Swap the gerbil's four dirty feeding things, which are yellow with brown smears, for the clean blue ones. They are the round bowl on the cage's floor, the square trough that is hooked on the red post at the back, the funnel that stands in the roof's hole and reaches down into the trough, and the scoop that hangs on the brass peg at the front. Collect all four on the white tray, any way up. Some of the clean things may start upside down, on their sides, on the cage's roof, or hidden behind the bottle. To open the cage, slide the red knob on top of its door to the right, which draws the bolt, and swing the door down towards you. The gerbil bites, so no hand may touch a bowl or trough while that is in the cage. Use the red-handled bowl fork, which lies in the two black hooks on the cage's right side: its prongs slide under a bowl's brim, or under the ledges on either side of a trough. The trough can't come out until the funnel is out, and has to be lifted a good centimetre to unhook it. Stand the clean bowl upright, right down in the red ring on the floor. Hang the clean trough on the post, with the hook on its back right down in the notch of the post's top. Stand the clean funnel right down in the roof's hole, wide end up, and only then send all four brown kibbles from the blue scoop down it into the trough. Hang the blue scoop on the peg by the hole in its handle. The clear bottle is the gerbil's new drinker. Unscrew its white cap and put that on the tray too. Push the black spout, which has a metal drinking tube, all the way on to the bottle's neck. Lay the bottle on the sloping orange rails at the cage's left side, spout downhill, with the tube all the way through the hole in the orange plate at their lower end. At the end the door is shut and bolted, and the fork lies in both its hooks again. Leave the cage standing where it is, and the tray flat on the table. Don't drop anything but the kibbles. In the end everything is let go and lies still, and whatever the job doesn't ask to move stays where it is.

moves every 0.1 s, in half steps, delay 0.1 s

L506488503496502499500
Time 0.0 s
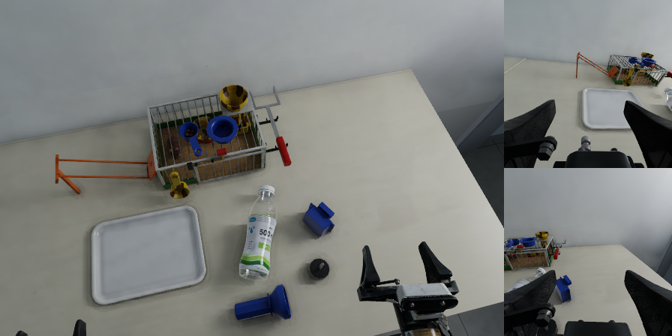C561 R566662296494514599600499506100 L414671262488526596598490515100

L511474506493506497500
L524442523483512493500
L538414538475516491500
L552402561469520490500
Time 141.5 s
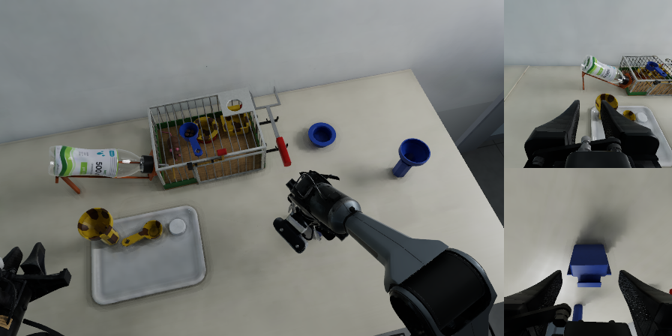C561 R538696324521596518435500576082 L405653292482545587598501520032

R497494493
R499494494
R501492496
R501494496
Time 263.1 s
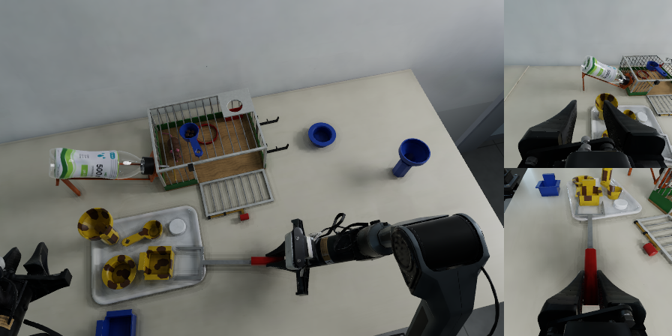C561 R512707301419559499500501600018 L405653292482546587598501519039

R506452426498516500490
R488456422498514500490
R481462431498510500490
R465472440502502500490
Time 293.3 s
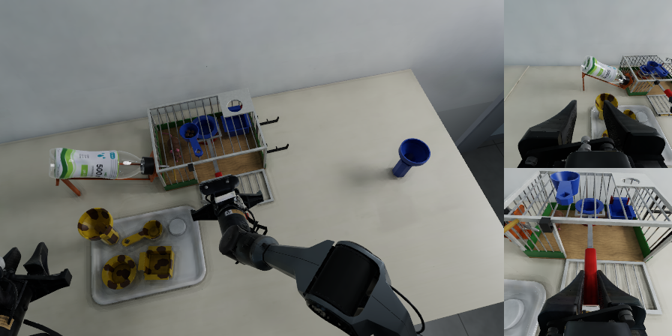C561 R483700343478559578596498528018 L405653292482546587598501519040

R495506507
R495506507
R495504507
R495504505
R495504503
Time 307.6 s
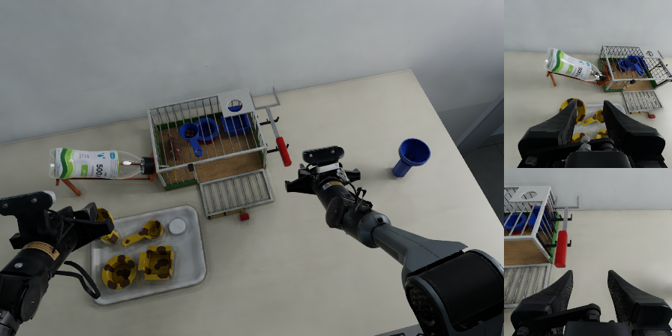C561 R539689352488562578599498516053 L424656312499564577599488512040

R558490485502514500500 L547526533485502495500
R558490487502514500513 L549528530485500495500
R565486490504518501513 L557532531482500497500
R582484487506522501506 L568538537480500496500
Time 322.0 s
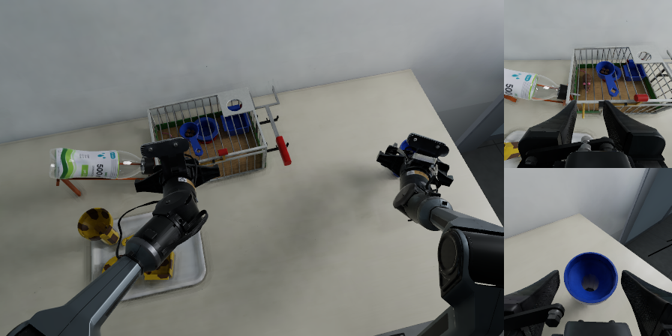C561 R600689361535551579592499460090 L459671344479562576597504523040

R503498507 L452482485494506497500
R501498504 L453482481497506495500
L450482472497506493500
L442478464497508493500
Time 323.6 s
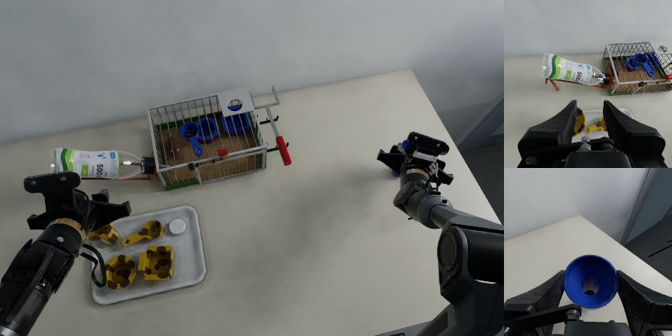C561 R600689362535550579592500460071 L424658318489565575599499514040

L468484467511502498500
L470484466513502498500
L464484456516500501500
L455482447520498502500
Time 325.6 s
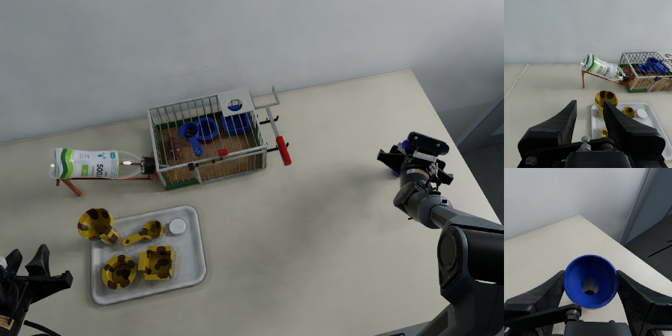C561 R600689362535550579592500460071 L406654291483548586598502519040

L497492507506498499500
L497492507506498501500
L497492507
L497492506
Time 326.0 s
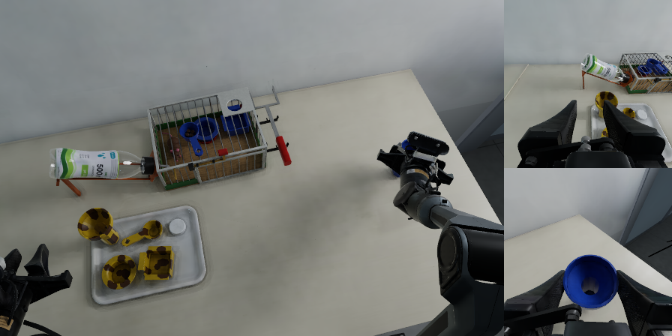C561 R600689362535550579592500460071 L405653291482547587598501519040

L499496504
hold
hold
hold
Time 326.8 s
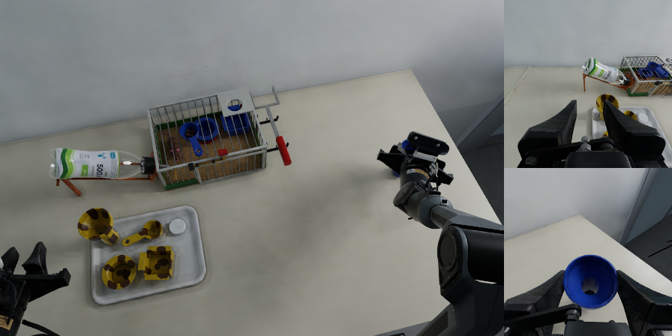C561 R600689362535551579592499460071 L405652292482545587598501520040

R469428523502494509490
R448434539503488515490
R430452546503482517490
R417470549501478516490
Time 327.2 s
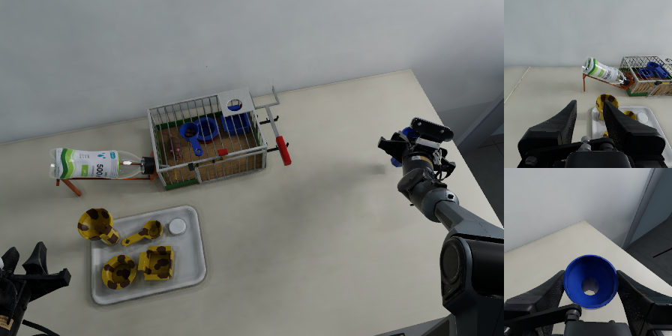C561 R597681367530551580593504462071 L405652292482545587598501520040

R437482533500484512490
R437486533500484512490
R430488535498482512490
R419486541497478514490
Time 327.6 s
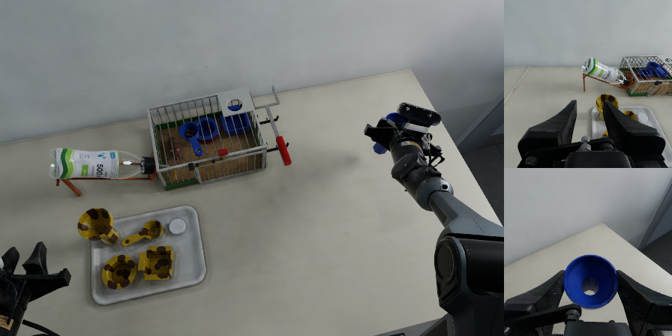C561 R587677374519552583595511471071 L405652292482545587598501520040

R434488528498482510490
R432486526496482509490
R427484529497480507490
R416480535497476507490
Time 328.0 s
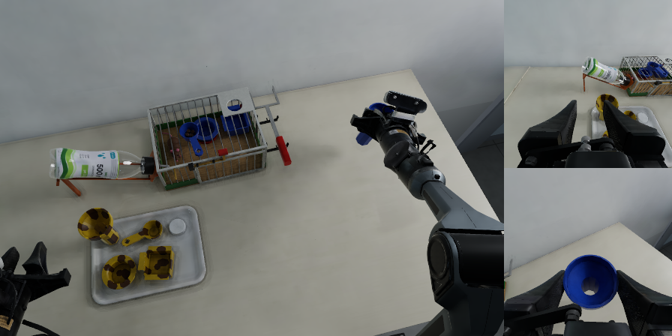C561 R577675379509553584597516480071 L405652292482545587598501520040

R432486524497482506490
R431486521497482504490
R424482522497480504490
R413476528497478504490
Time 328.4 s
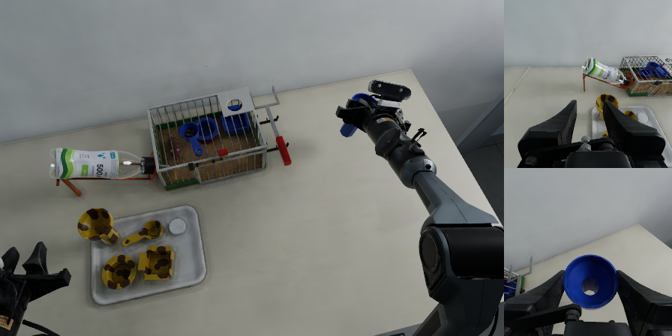C561 R567672385499554584598519490071 L405652292482545587598501520040

R429482519496484501490
R428482515496482499490
R424480514496482497490
R413474518496478497490
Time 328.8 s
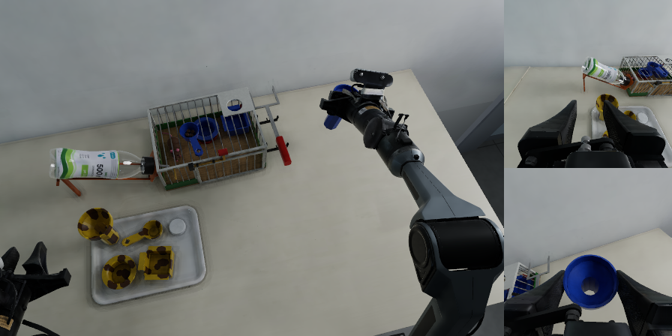C561 R556669389490554583598519499071 L405652292482545587598501520040

R435480512498484500490
R431478509498484498490
R423478510499482494490
R414472512501480494490
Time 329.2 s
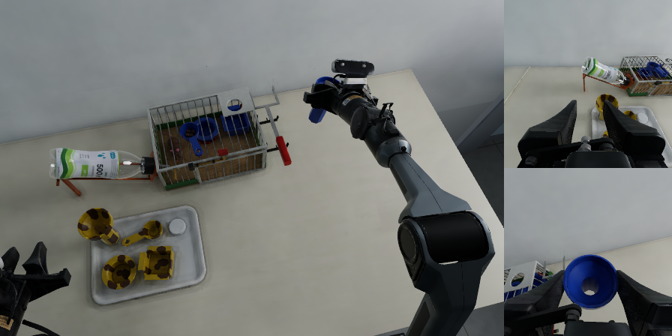C561 R546665392483555582598518508071 L405652292482545587598501520040

R431478507501484496490
R430476505501484494490
R424474504501484494490
R415470506502482492490
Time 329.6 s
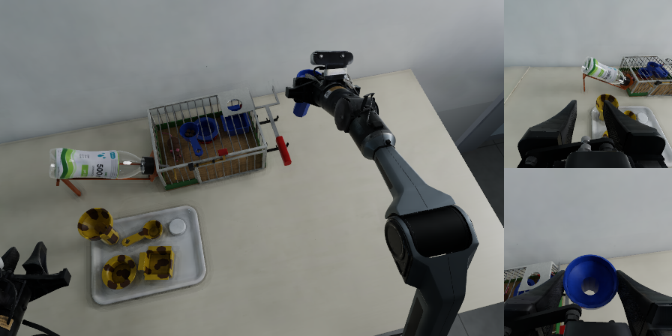C561 R535662395478554581597515517071 L405652292482545587598501520040

R435476502501486494490
R431478499503488494490
R423476498503488494490
R416472500505486493490
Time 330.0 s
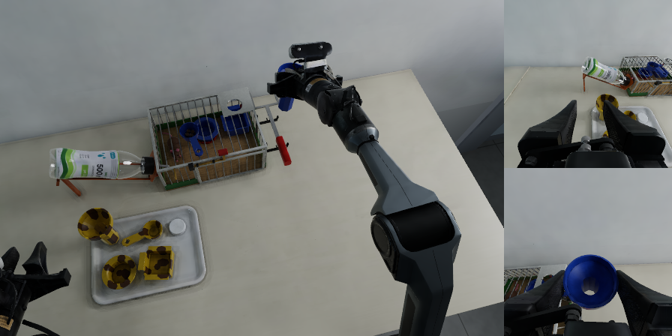C561 R523658397473554580596511525071 L405652292482545587598501520040

R435478498503490494490
R430478495503490494490
R422480495505490495490
R413478496505490493490
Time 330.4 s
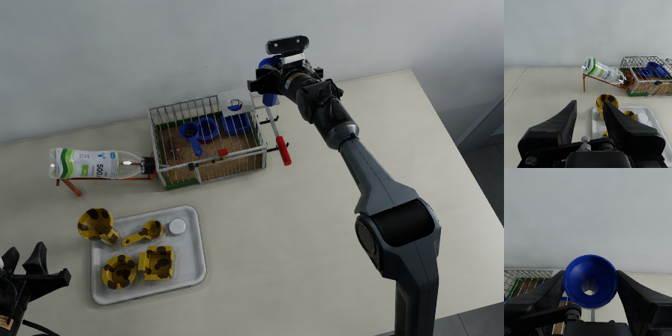C561 R511655398470552580595507531071 L405652292482545587598501520040

R434484493505492495490
R436492492503492496490
R438498494503494496490
R442500497503496496490
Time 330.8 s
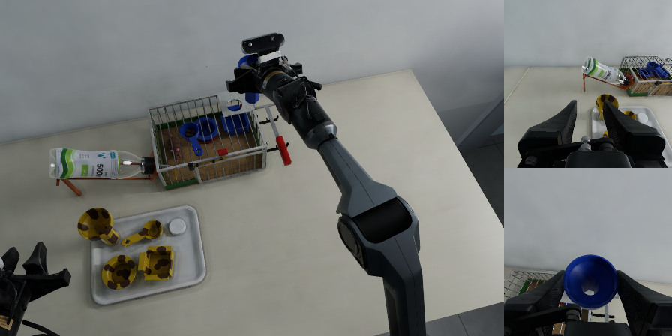C561 R500653398468551580593503535071 L405652292482545587598501520040

R446500496503496496490
R452498493
R465496493503496496490
R473500493
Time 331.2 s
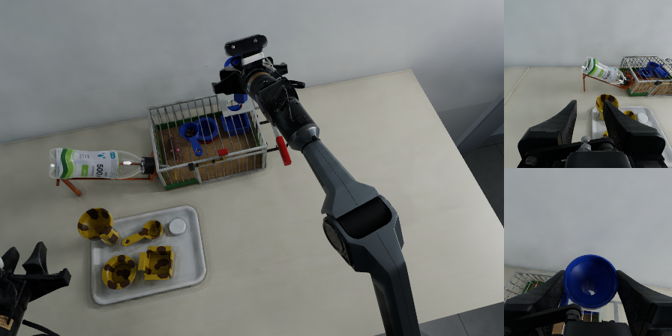C561 R493655398468550580593501537071 L405652292482545587598501520040

R481504494
R485506495
R482506497
R482506497
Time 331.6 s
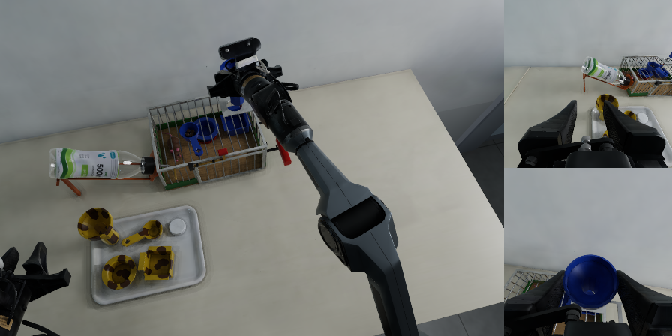C561 R491657398468551580593500537071 L405652292482545587598501520040

R485502495
R487500495
R487496493
R487494491
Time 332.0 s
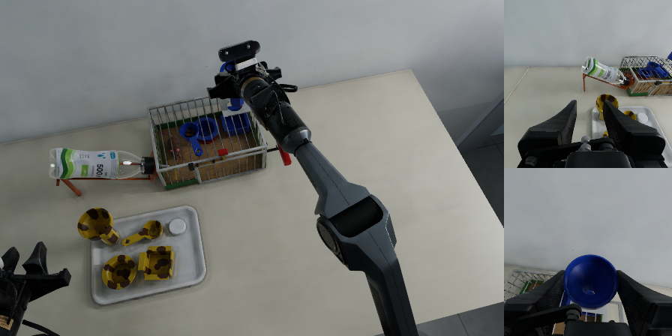C561 R491659399469551580593500537071 L405652292482545587598501520040

R489494492
R489494492
R489492492
R489490492
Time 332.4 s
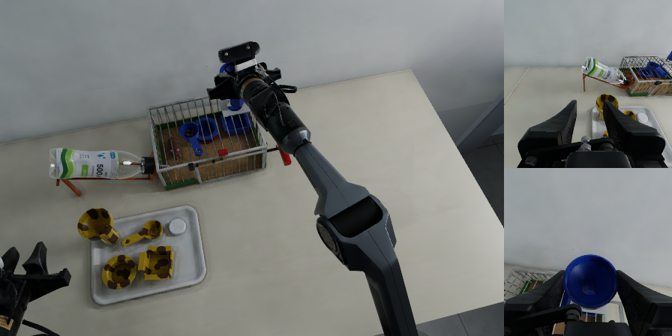C561 R491659398469551580593500537071 L405652292482545587598501520040

R491490494
R494490497
R498490498
R500490498
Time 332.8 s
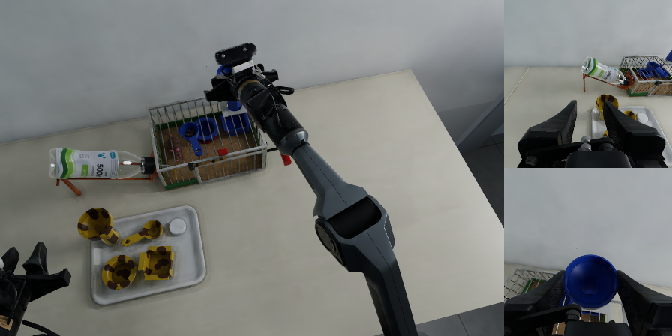C561 R489660398468551580593500538071 L405652292482545587598501520040

R500492500
R502496500
hold
hold
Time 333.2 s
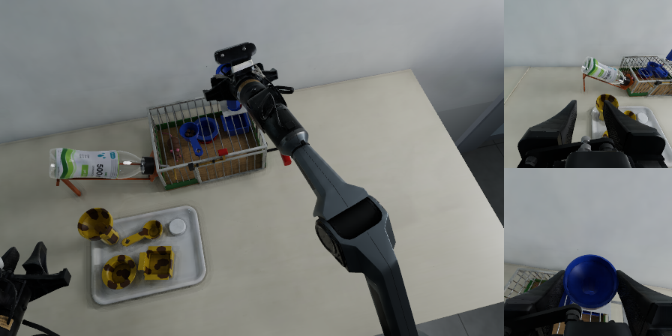C561 R489659397467550580593500538071 L405652292482545587598501520040

R502502502
R502504502
R503506505
R503510505
R503510505
R505510505
R506512503
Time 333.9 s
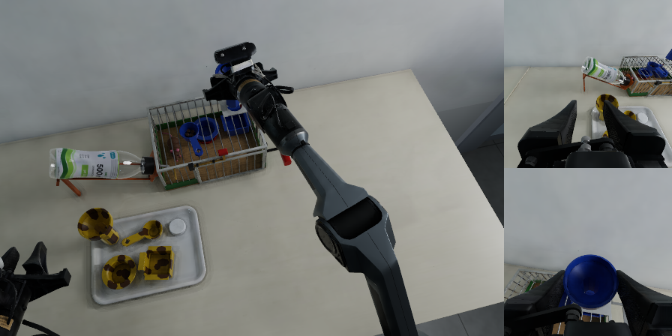C561 R489658397467549580592500538071 L405652292482545587598501520040

R506514503
R506520503
R505522505
R505520505
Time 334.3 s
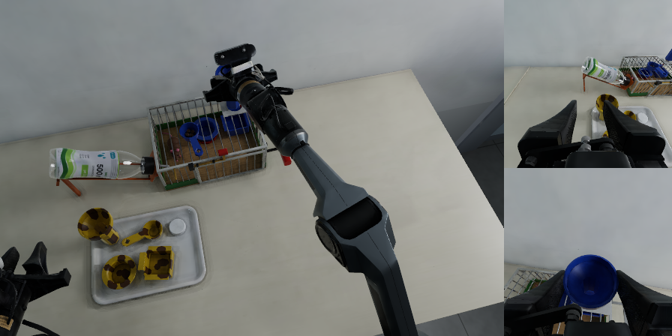C561 R489660397467550580592500538071 L405652292482545587598501520040

R505520505
R505520505
R506520503
R506516503
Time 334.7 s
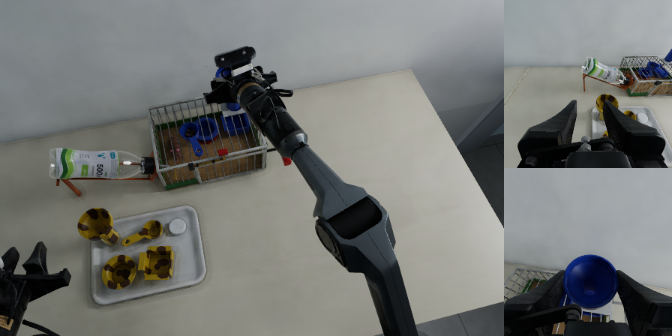C561 R489661398467549580592500538071 L405652292482545587598501520040

R506514503
R506512503
R506512503
R506512503
R506512503
R506512501
R504510501
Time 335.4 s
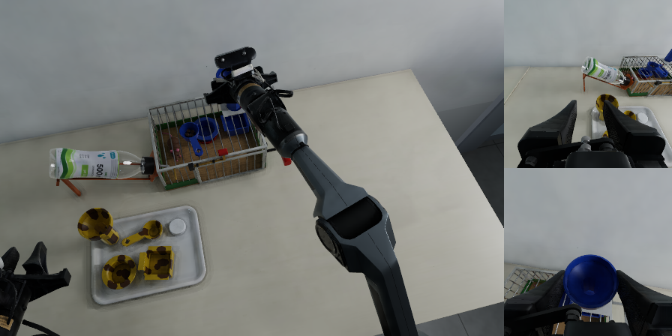C561 R489662398467549580592500538071 L405652292482545587598501520040

R502508502
hold
hold
hold
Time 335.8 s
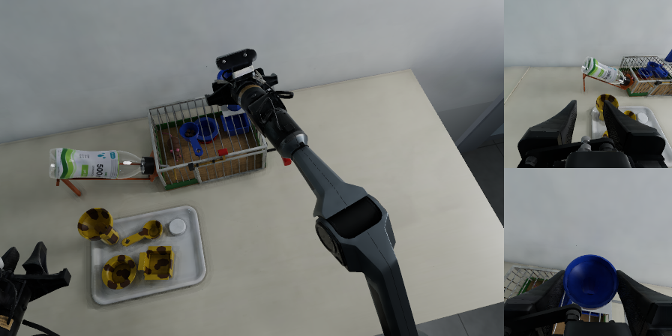C561 R489663398467550580593500538071 L405652292482545587598501520040

R500494500
R500494500
hold
hold
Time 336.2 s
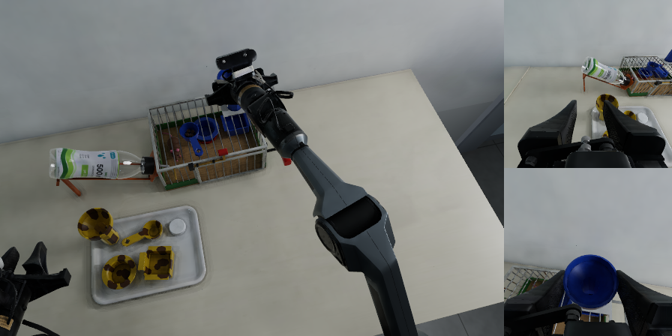C561 R489663398467550580593500538071 L405652292482545587598501520040

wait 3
R500506500
R500510500
R500526500
R500540500
R500550502
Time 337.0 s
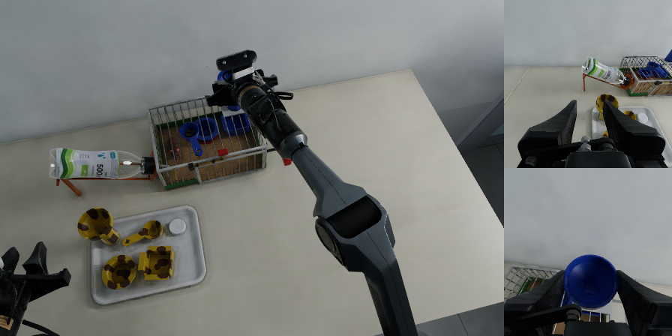C561 R489665398467550580593500538071 L405652292482545587598501520040

R498552502
R498540502
R496538499
R496534499
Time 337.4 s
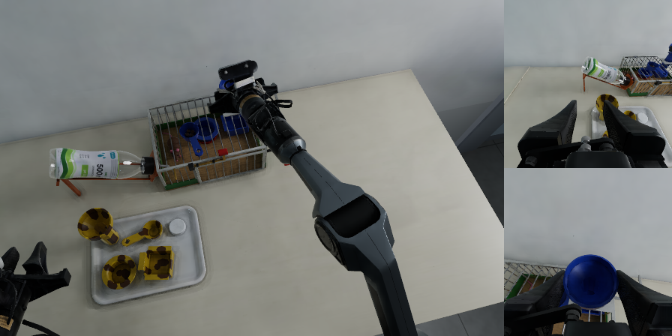C561 R490672398468550580593500537071 L405652292482545587598501520040

R496534499
R496534499
R496528497
R496526497
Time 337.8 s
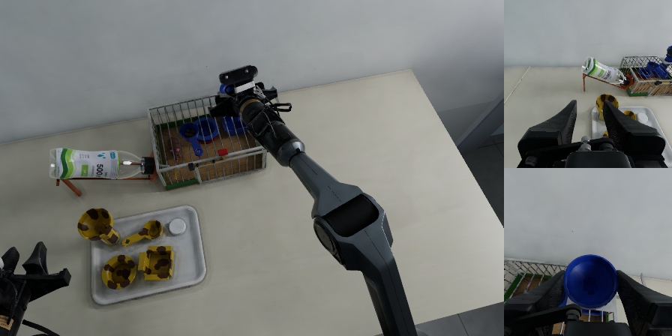C561 R490675398468550581593501537071 L405652292482545587598501520040

R496526497
R496526499
R496526497
R496526497
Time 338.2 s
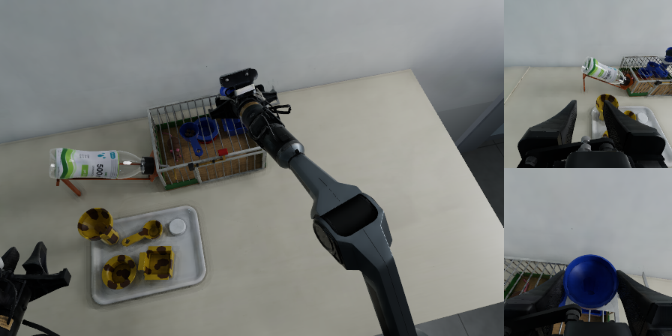C561 R490677398468549581593501537071 L405652292482545587598501520040

R496522497
R496518497
R496516497498498498523
R496516497498498498523
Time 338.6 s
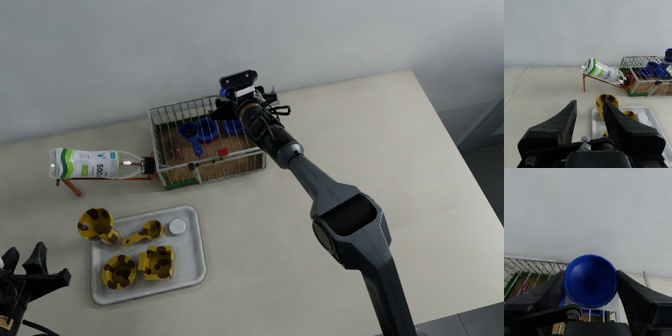C561 R490678398468549581593501537075 L405652292482545587598501520040

R496514497500498498514
R496512497
R498510498
R498506498
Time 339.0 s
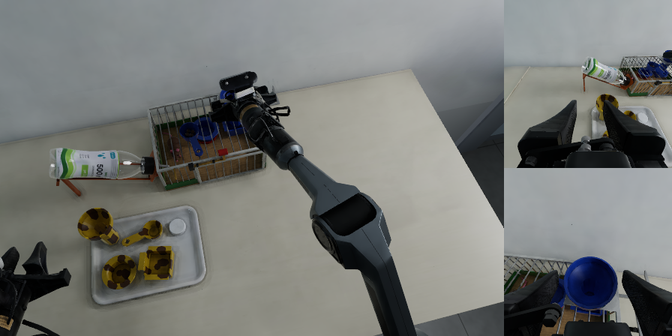C561 R490679398468549581593500537093 L405652292482545587598501520040

R498502498
hold
hold
hold
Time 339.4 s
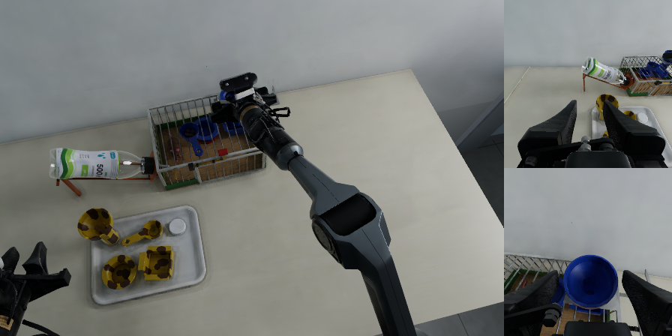C561 R490680398468549581593500537093 L405652292482545587598501520040

hold
R502494488
R506488477
R515472456500500500500
R518450438
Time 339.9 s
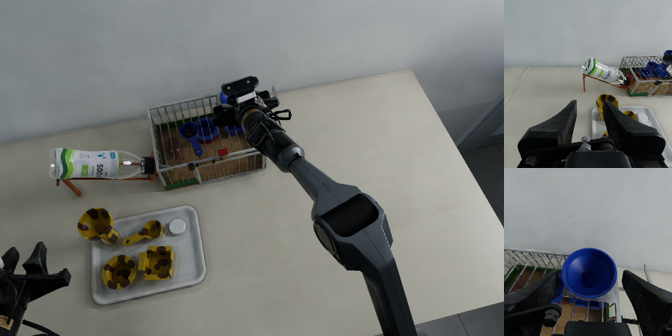C561 R491682396469551580593500537093 L405652292482545587598501520040

R514446446502498500500
R484456444498498500482
R461470440494500497482
R448482431489502496492
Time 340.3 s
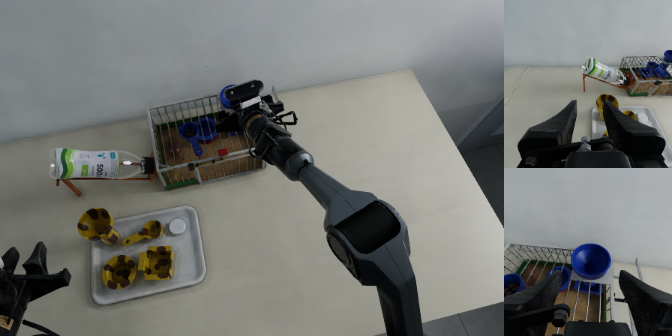C561 R492675387468551580593499538080 L405652292482545587598501520040

R444492428485502495482
R448498431483502495482
R448498431481500494492
R466492453487500495500
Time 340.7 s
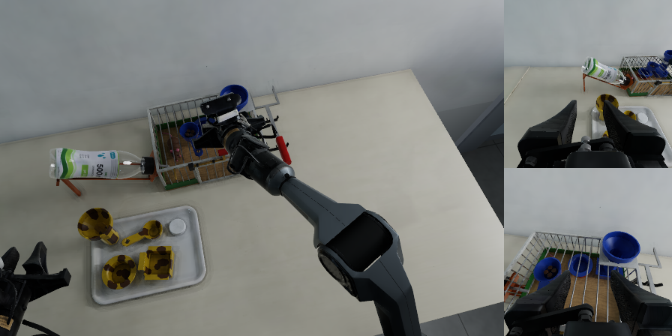C561 R481676374469559575592499539059 L405652292482545587598501520040

R470490456489500496485
R473488458491498496485
R473490458491498496493
R475488461490498498500
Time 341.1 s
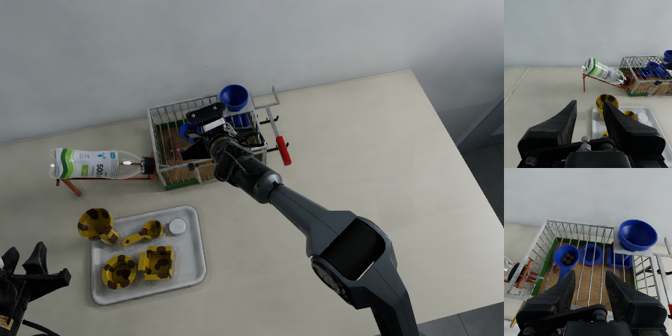C561 R476677367471565570592499540044 L405652292482545587598501520040

R478488465492498498500
R483486472494498499500
R488486479496500499495
R491484482496500499495
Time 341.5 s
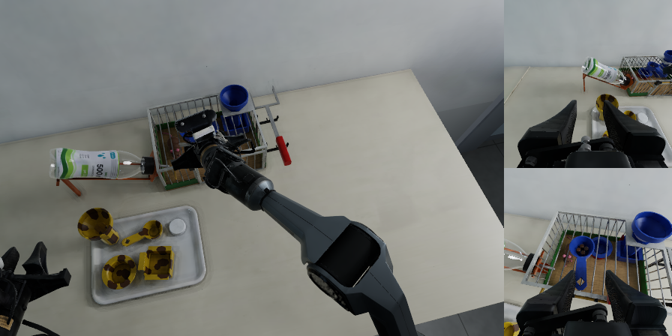C561 R472678361470569566591499542043 L405652292482545587598501520040

R491484484
R491486482496498501500
R489486482
R493486484
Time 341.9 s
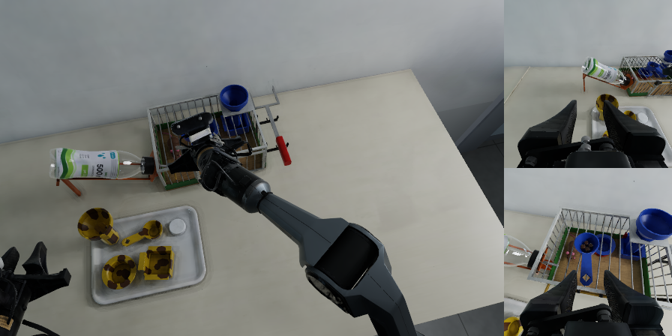C561 R471678359471570565591499542040 L405652292482545587598501520040

R498486491
R499486494
R501488494
R501488496
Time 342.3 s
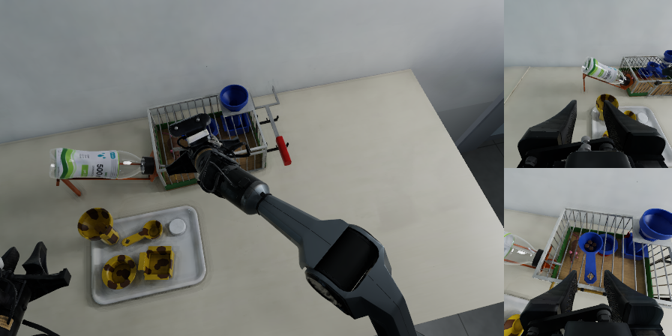C561 R470677358470570565590499543040 L405652292482545587598501520040

R501488496
R501490496
R498490498
R500492500
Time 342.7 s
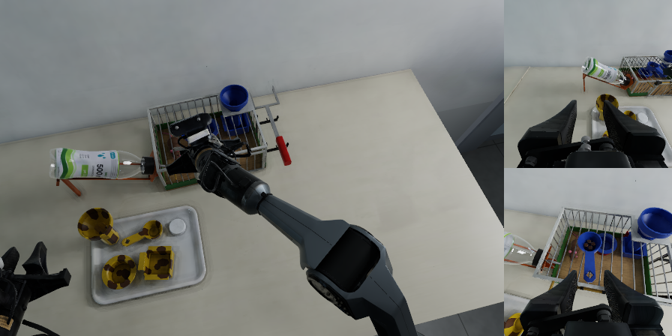C561 R470676358470571564591500542040 L405652292482545587598501520040

hold
hold
hold
hold
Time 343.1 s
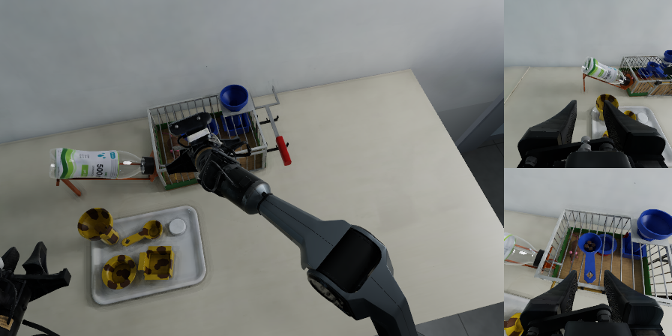C561 R470676358470570565591500542040 L405652292482545587598501520040

R497504504
R495508507498500500500
R490520519
R489534524
R494540521
R500540522497504495500
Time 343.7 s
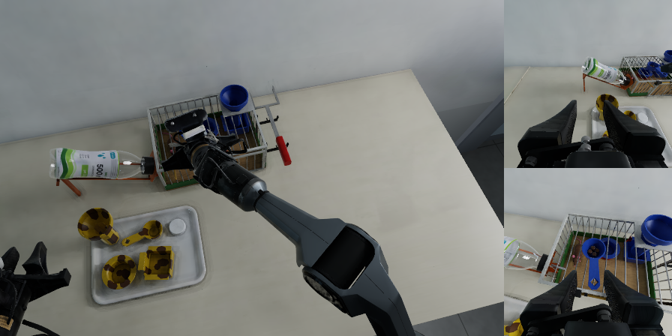C561 R467676360468570565590501543040 L405652292482545587598501520040

R502534523
R504530523
R504530523
R506528522
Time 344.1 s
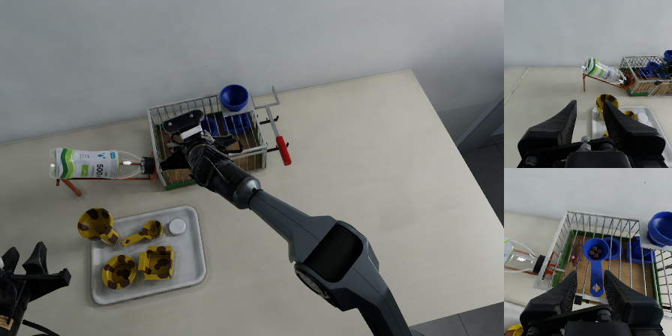C561 R466679362469570564590501543040 L405652292482545587598501520040

R506528522
R506528522
R507526516
R510522512
